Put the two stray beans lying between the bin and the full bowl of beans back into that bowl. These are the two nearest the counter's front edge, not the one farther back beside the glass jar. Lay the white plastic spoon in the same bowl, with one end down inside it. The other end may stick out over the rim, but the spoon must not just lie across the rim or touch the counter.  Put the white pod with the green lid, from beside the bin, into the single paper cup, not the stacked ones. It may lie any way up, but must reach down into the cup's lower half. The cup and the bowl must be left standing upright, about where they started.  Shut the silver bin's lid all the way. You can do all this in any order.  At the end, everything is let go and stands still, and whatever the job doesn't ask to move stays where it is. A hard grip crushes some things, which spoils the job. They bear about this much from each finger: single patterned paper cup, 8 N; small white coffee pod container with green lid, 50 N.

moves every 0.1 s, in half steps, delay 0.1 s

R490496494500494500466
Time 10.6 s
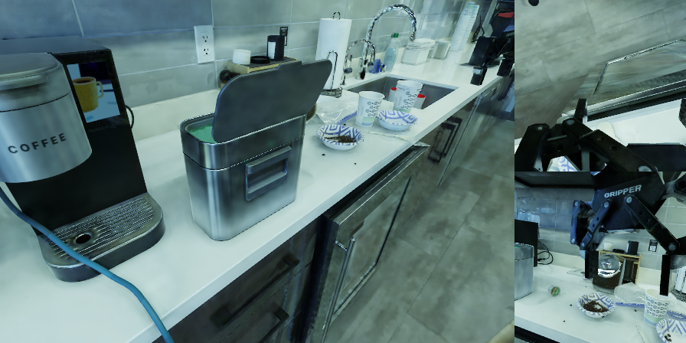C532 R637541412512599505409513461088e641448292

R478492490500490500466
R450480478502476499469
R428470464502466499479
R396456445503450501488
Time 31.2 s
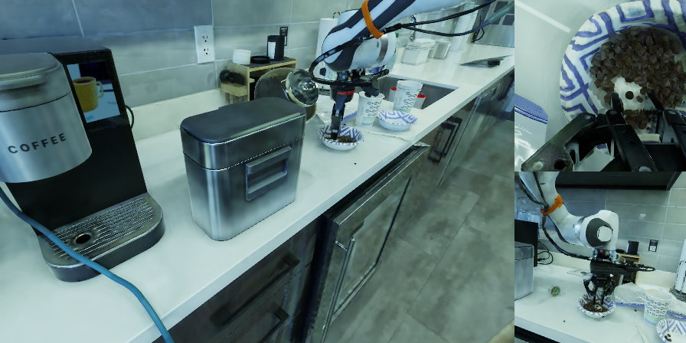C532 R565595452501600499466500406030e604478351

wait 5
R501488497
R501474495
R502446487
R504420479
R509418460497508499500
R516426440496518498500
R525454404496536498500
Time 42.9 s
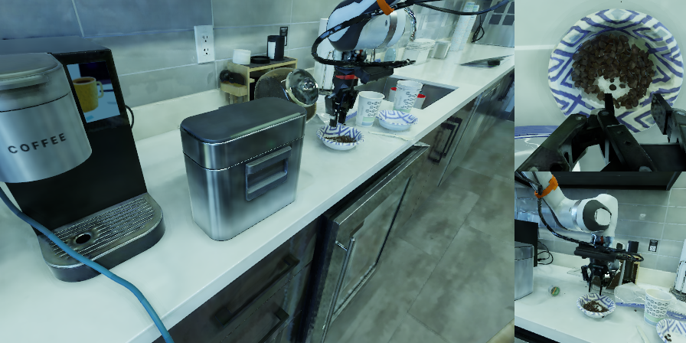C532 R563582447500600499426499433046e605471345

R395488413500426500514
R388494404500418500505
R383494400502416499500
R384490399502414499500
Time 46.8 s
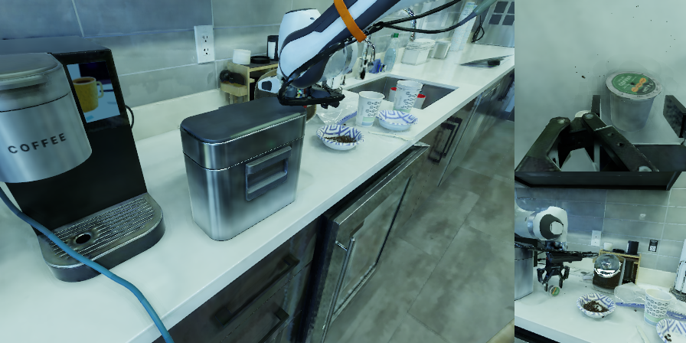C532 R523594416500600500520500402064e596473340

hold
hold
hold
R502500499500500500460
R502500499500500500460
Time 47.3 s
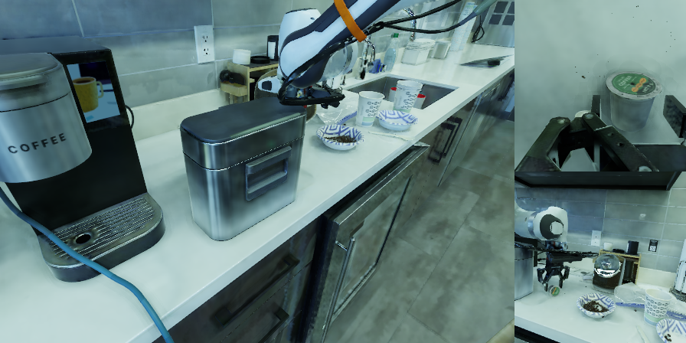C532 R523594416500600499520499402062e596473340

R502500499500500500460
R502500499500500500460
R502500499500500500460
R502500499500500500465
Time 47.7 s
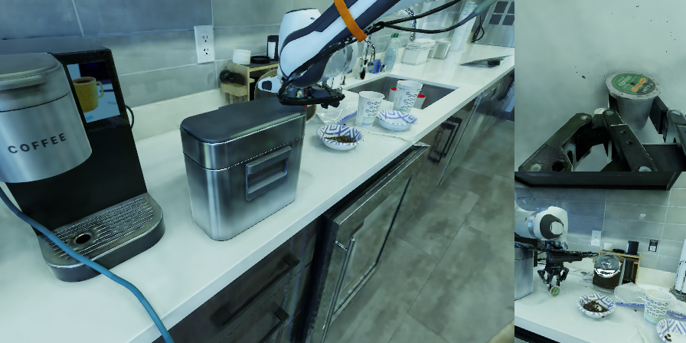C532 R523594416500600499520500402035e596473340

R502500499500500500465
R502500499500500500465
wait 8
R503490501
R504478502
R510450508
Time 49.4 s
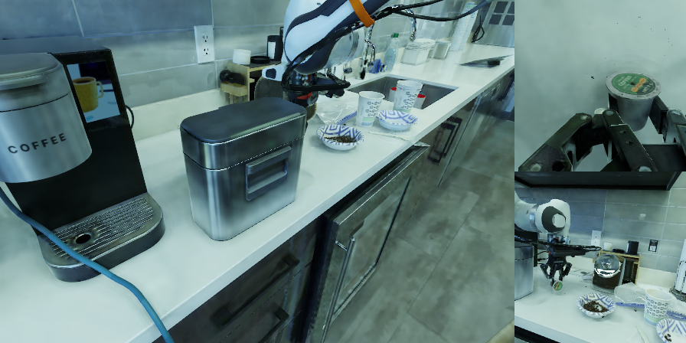C532 R526586420499600501519501402035e600470339

R589424575499522498490
R600430587497526499490
R601434593497528499490
R598434595497530502490
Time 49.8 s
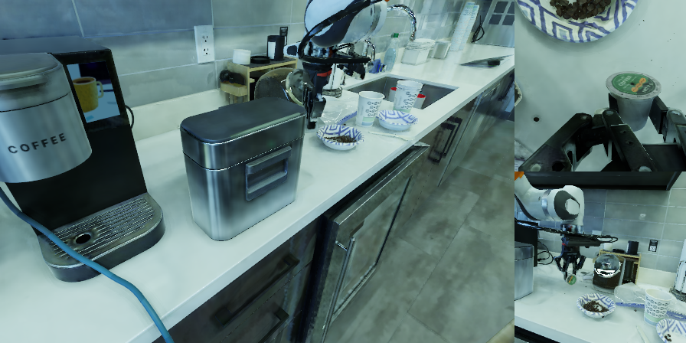C532 R540575431499600503508503400035e606466338

R594432596497530502490
R592436597497530502490
R593440598498530504490
R592448601498530504490
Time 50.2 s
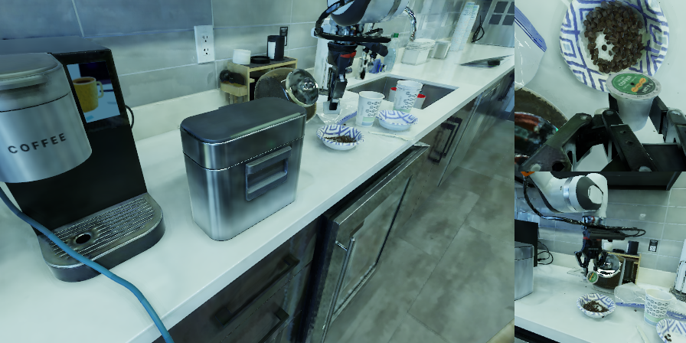C532 R558566446500600505493505400035e611466341

R592456606498532504490
R592468613497532502490
R591478618497532502490
R590488621497532502490
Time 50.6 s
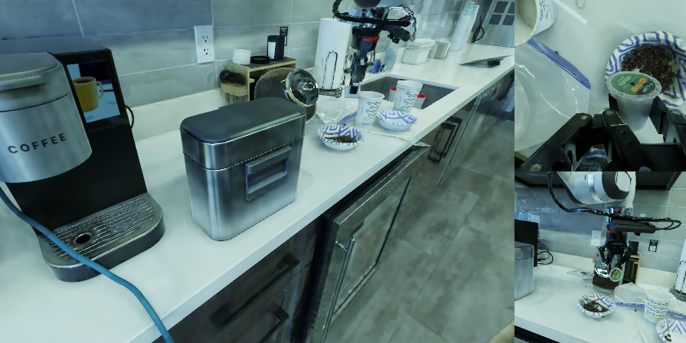C532 R577559461499600506478506403035e615467345

R589494624498532504490
R582500619498530504490
R574504614498528504490
R555506597498524501490
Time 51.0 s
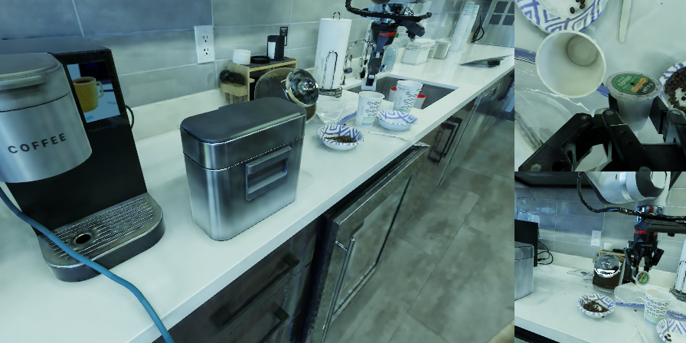C532 R595558476499600507464506407035e618474354

R541506585498522501490
R520504565498516501490
R504502551497514502490
R493500535497510502490
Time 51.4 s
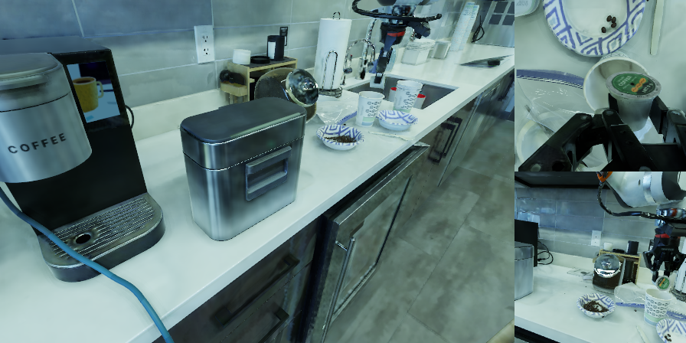C532 R605559486499600508456506410035e621483362

R484498524498506501490
R481498516
R480498509
R481498507
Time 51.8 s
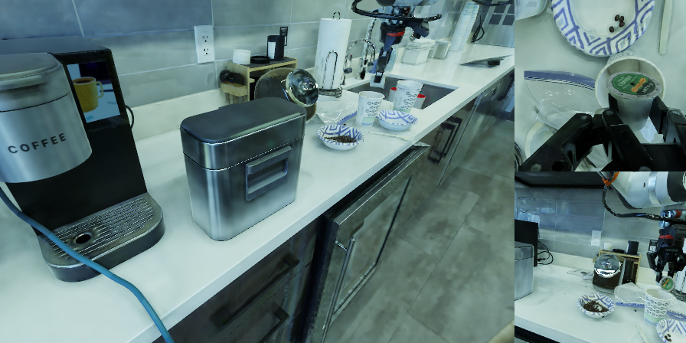C532 R606559489499600508455507411035e621487365

R482498506
R483496510
R487488513
R489482513
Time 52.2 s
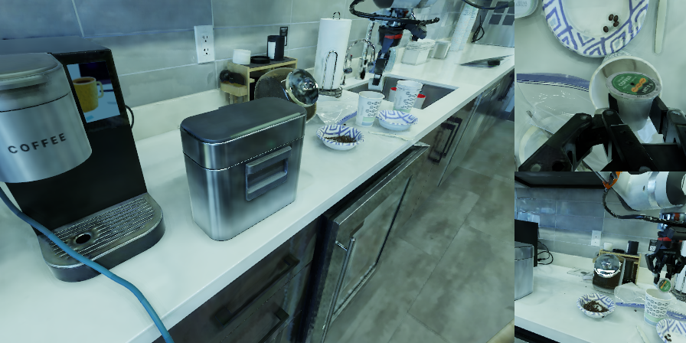C532 R604561489499600505453504412035e621489366

R494480510
R500484504
R504492502
R504498500
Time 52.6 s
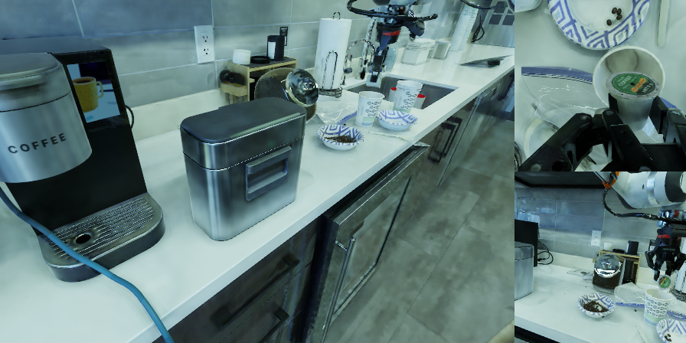C532 R603558490499600507453506412035e620490367

R502502496
R501504497
R501504497
R501502497
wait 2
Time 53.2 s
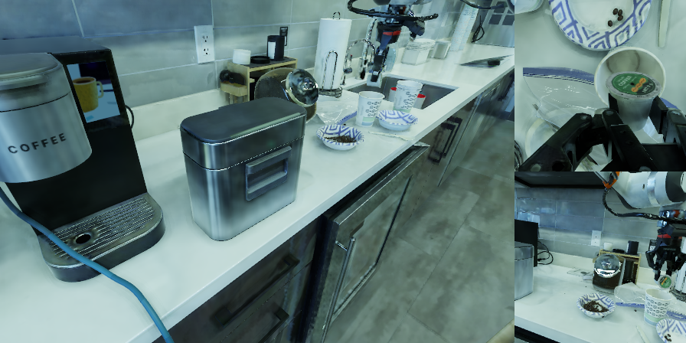C532 R603558490499600507453506412035e620490367

hold
R498514497494500501490
R495528496490500499490
R495546499488500500490
R492558507490500499490
R493564511493500500490
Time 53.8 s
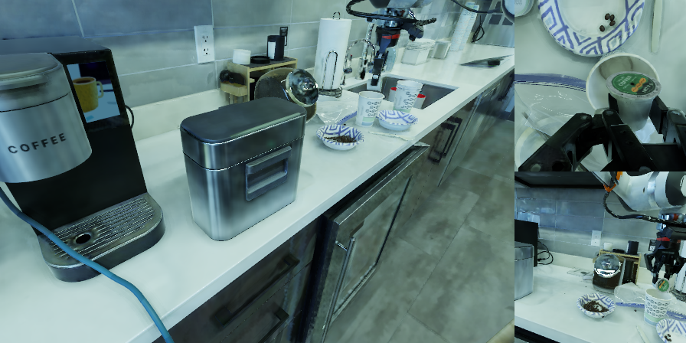C532 R603563488500600502453501412035e620493368

R494564513
R494560513
R495554515
R494544517505502501490
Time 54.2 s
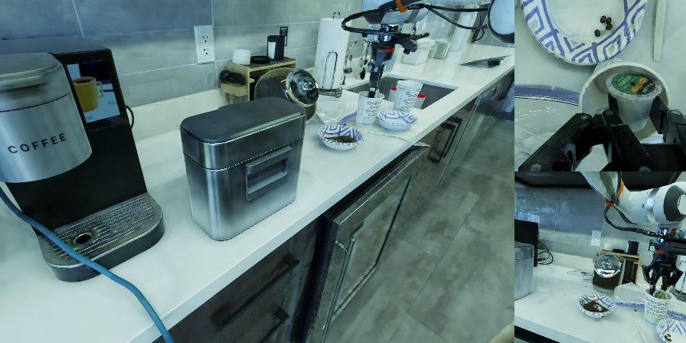C532 R603573487501600497453498412035e620499371

R494536517506502503490
R495530515506502503490
R494526510
R493516509
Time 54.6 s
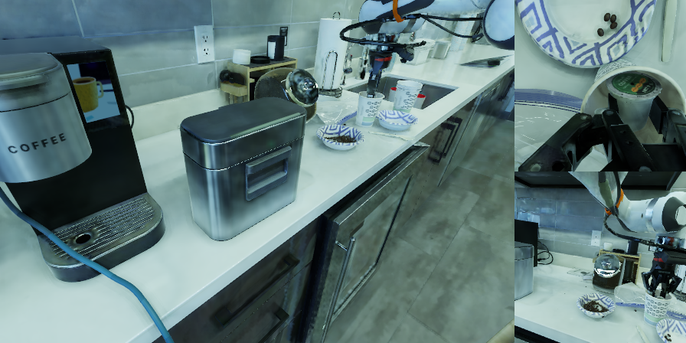C532 R603579489501600498453499412035e619501371

R493508509
R493504509
R493502509
R493502509
R493502509
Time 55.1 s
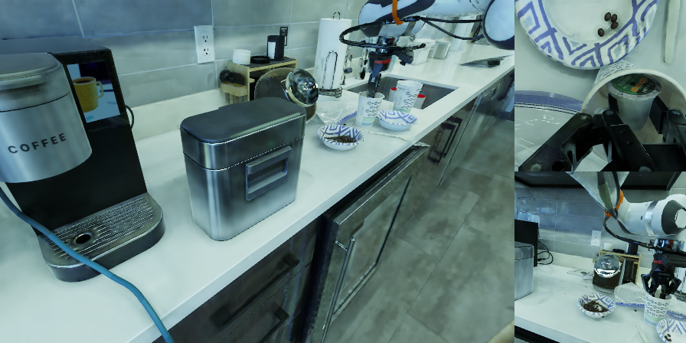C532 R603580489501600498453499412035e619501371

R494502506
hold
hold
hold
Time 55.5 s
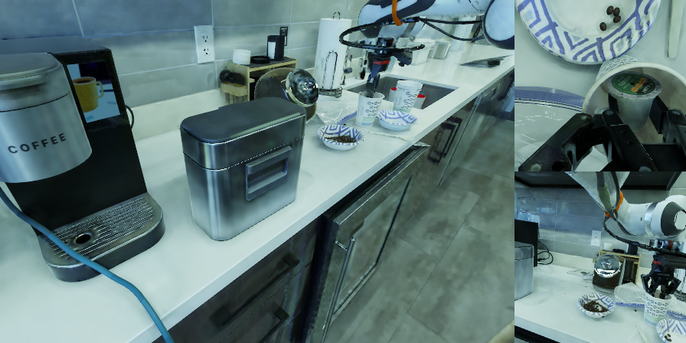C532 R602581490500600500453500412035e620501372

R502496499
R502496499
R501496497
R501496497
R501496497
R502496499
R502496496
R502498496
hold
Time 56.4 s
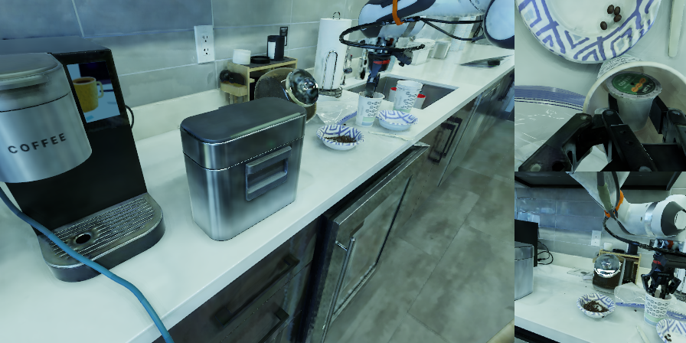C532 R602580490499600500453500412035e620501371

hold
hold
hold
hold
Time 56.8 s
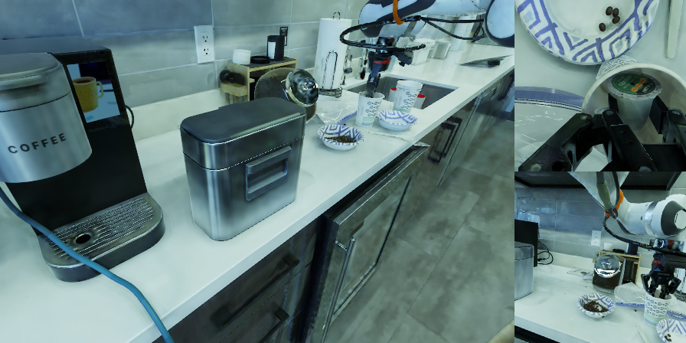C532 R602580489499600500452500412035e620500371

hold
hold
R501500502500498500514
R501500502500498500506
R499500503500500500506
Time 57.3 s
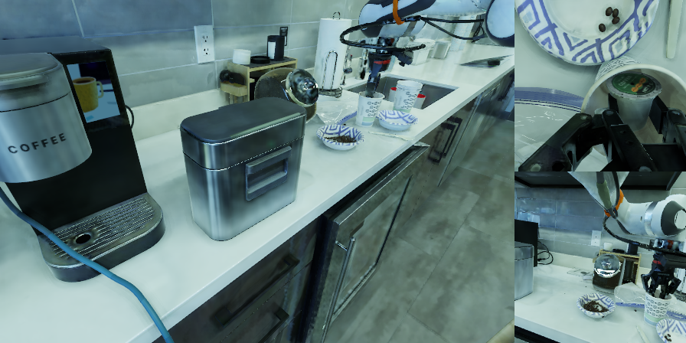C532 R602580489500600500453500412038e620500371

hold
R501488502
R499474503502500499500
R499446503504500500500
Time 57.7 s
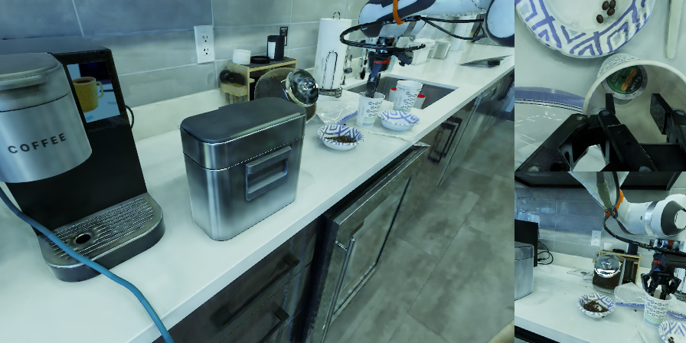C532 R602580489500600500453500412041e620500371

R500420500505500501500
R500414496505500501500
R502416487505500501500
R513444462502500499485
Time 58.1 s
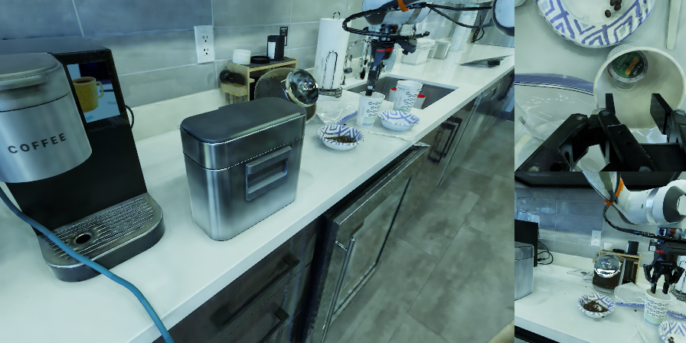C532 R602569492499600505453504412041e620495369

R520470444498500497485
R534494412496500493489
R547506386497500490500
R554516371498500489500
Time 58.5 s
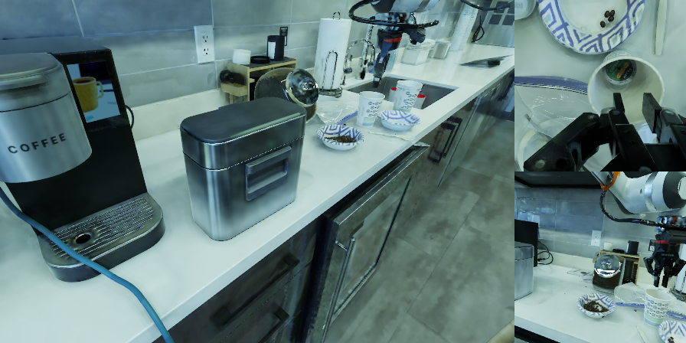C532 R605563486501600506453505412026e621485363

R559520361498500489500
R551538375499500491500
R544556393499502491500
R531574426502502492500
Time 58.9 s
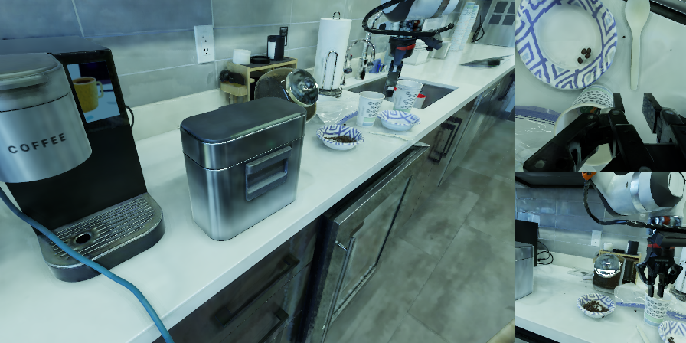C532 R612567471506600505454507411026e622472353

R522586455502504492500
R515572477502504492500
R514554492501504495500
R512530505502504496500
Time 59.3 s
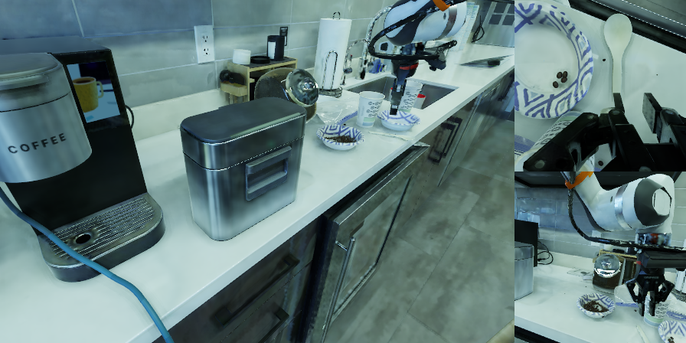C532 R613579462509599505455508411026e622468349

R514514512502504496500
R514508515502504496500
R512506516503504498500
R512506516503506498500
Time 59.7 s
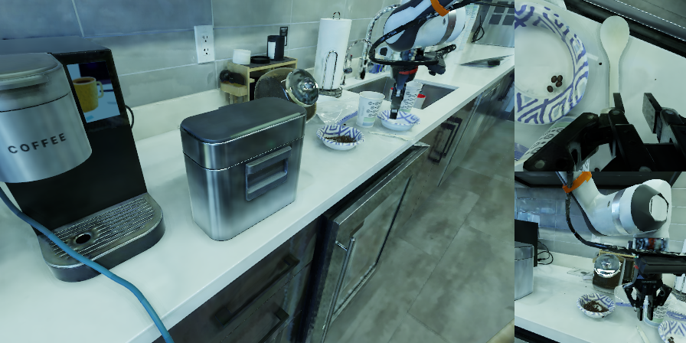C532 R614581461510599505456509411026e621468349

R511506514
R510506513
R504506511
R501504509
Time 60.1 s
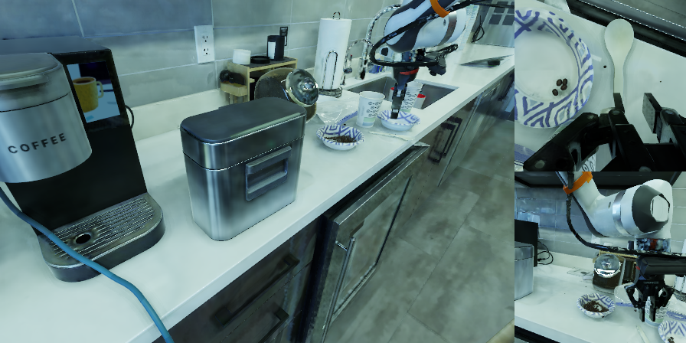C532 R615581462511599506454510412026e621469349

R498502508
R497498506
R497498506
R498498504
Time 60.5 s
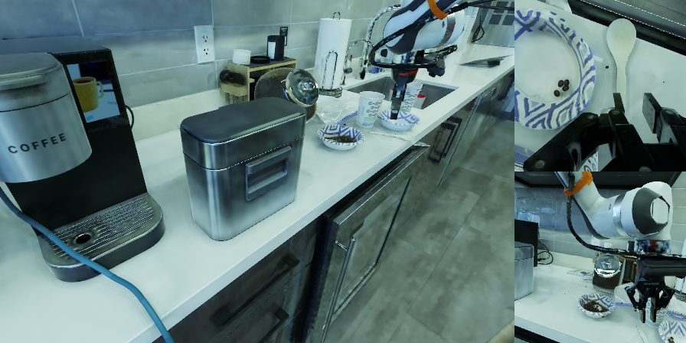C532 R615582463511599506454511412026e621469350

hold
hold
hold
R500500496
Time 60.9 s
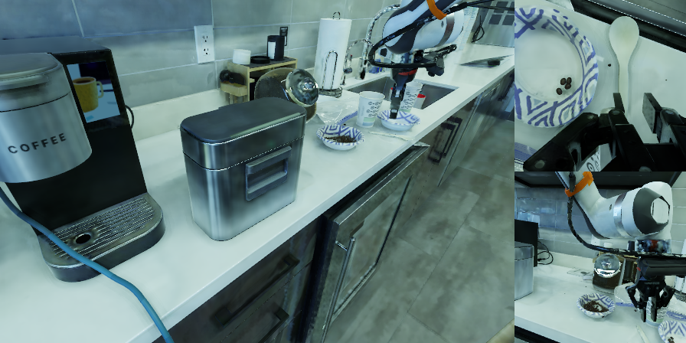C532 R615581464511599507453511412026e621470350

R500500496
R500500496
R500500496
R500500496
hold
R498512501494496501500
R496524505492492502500
R495546512491490505500
R497564518491488505500
R500576516493490504500
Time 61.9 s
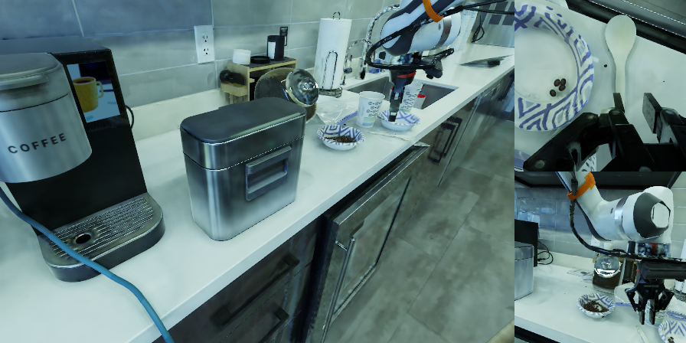C532 R614585463510599504455508411026e620471352

R502578515495492503500
R500566516499494503500
R497552518502494503500
R497534518505494504500
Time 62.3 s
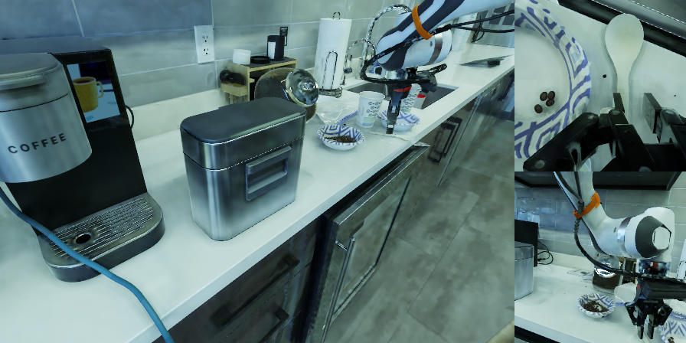C532 R616596463510599499456504410026e620477357

R496520516505494504500
R496510516505496504500
R495504515505496504500
R495504515505496504500
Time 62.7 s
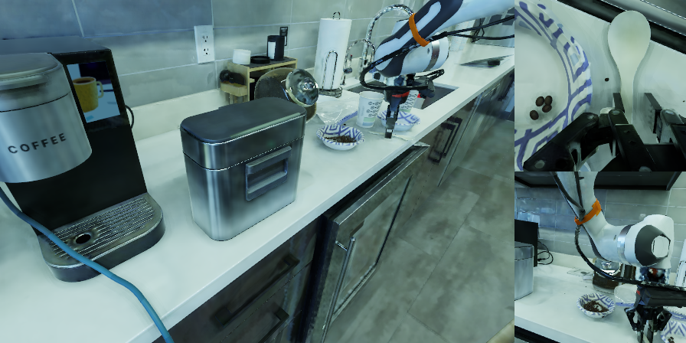C532 R616599464510599499456504410026e619479358

R494504513505496504500
R494502513505496504500
R494502513505496504500
R496504509504496502500
R499502505
R499502503
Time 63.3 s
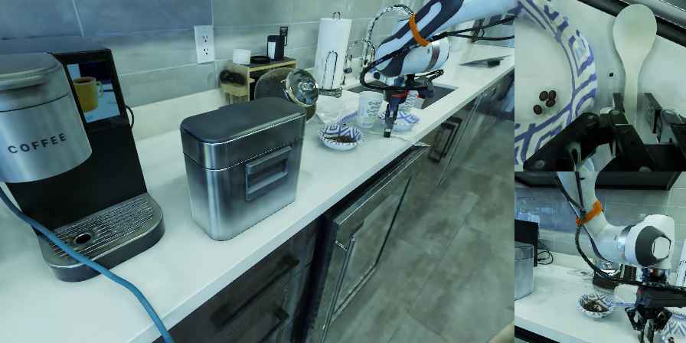C532 R615599465509600501457505410026e620479359

hold
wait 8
R502504499
R502504499
R502504499500500500474
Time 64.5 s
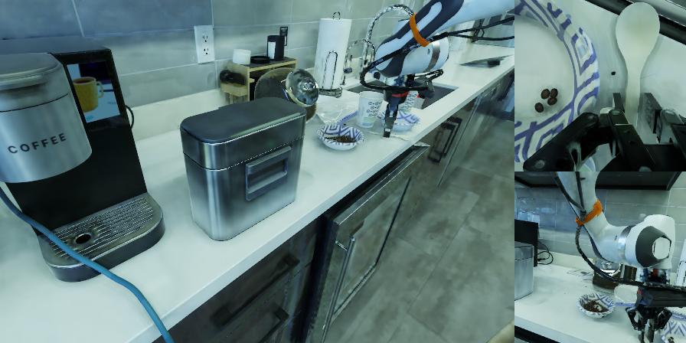C532 R615599465508600502458505410026e620479359

R502504499500500500474
R501500497500500500477
R502498496500500500487
R502498496500500500489
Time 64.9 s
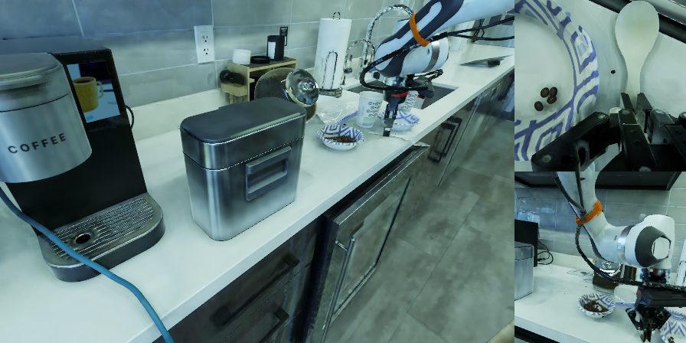C532 R615599466508600502458505409011e620479359

R502498496500500500489
R502486492500500500489
R502474487
R501446478
R501420469
R500396468
R498382464
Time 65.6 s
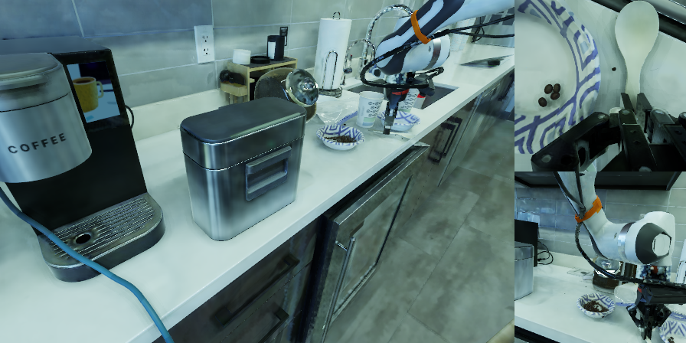C532 R614596466508600503458506410011e620477357

R479390461497500502490
R459404459499500505490
R422422455503500512490
R391436448504502519490
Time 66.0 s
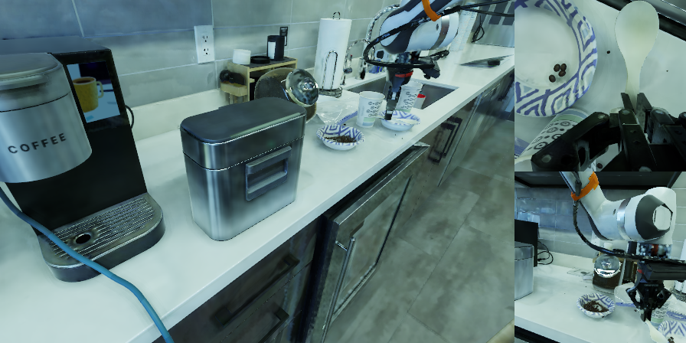C532 R610583465505600505459507409011e621471352

R361452445506504522490
R345464445508504525490
R340476446511504526490
R341482447512504528490
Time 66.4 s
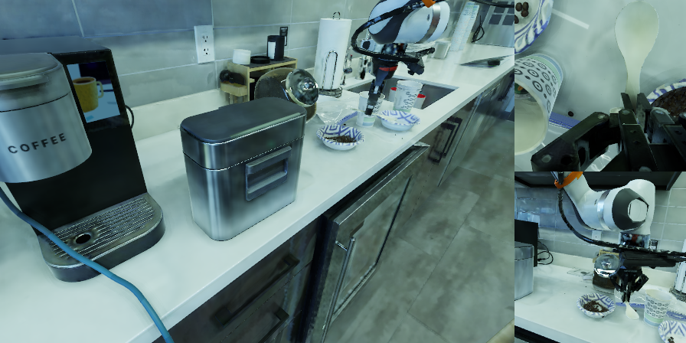C532 R589578461494599509459505409011e619468348

R358484452510506524490
R374484456509506523490
R404492464507506519490
R426502469505506516490
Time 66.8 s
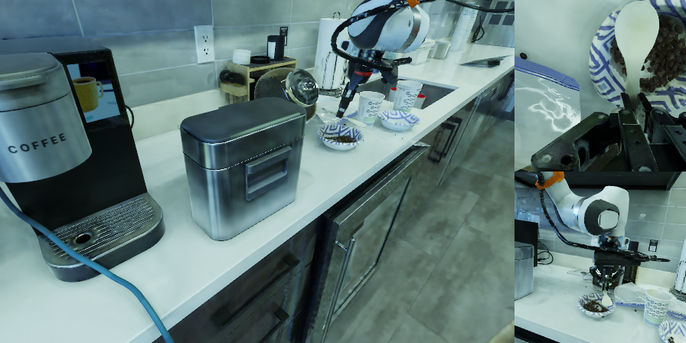C532 R565579456481597514459505409011e615467345

R458522476503504510490
R478538483501504506490
R491544489
R494542494
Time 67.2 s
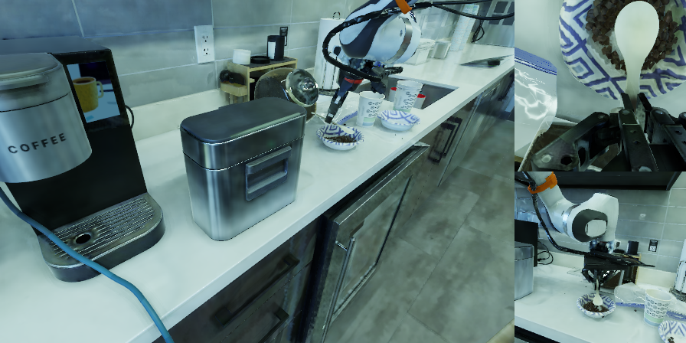C532 R558583453477596516458505410011e614468346

R496530498
R496520498
R496506498
R496496498
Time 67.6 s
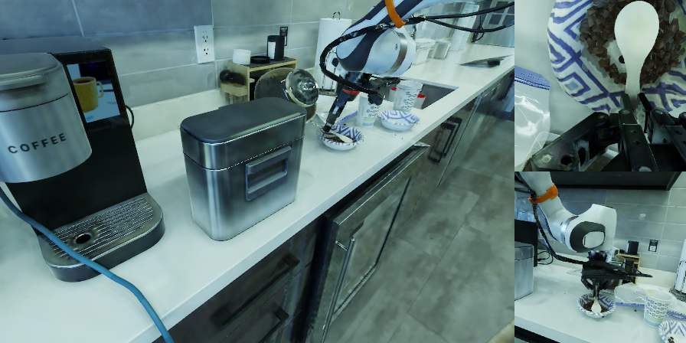C532 R558590453477596516456505410011e613470348

R496490498
R496488498
R496488498
R498490497
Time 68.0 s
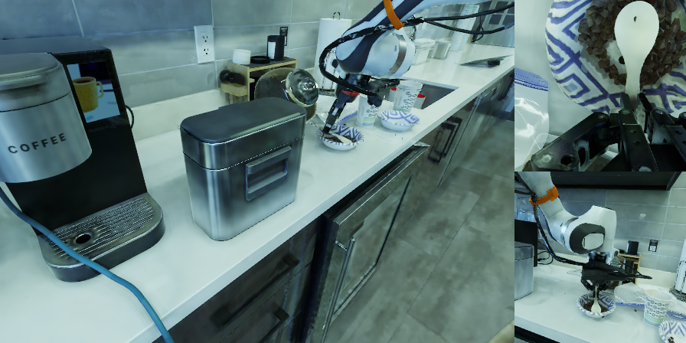C532 R557591453476596516456505410011e613471348

R498490497
R500490496
R500494496
R501498495
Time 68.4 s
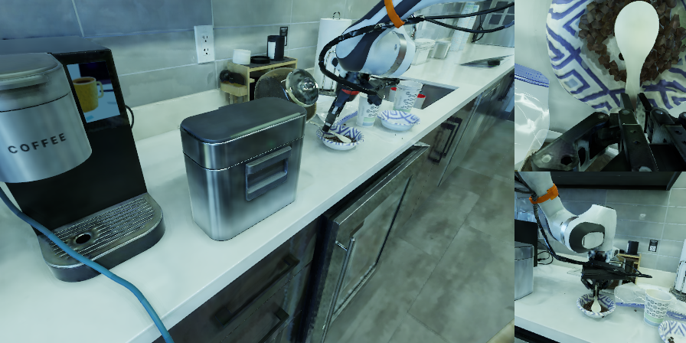C532 R557589453476596517456505410011e613470348

R503502494
R503502494
R503502494
R501502495
R501500495
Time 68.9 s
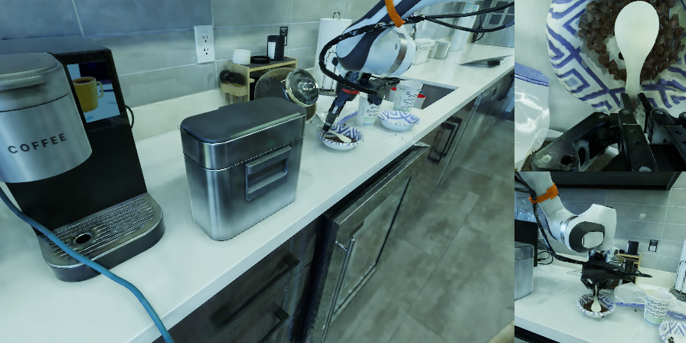C532 R557589453476596517456505410011e613470348

hold
hold
hold
hold
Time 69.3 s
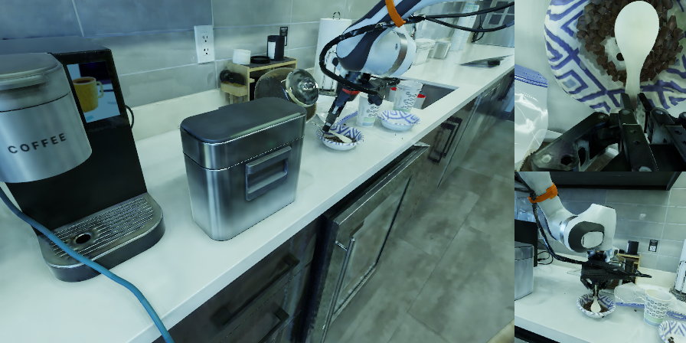C532 R557589452476596517457505410011e613470347

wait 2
R501502502499500498516
R501502502499500498516
R504488500500500500515
R507474500500502500507
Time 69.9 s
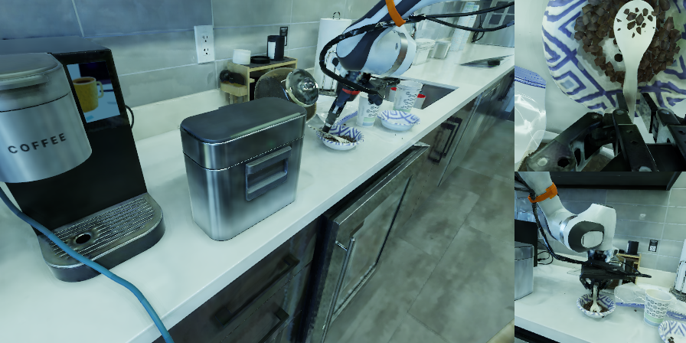C532 R557589452476596516457504410024e613469347

R517442493
R523418484
R533396465500502500540
R539388449501502497540
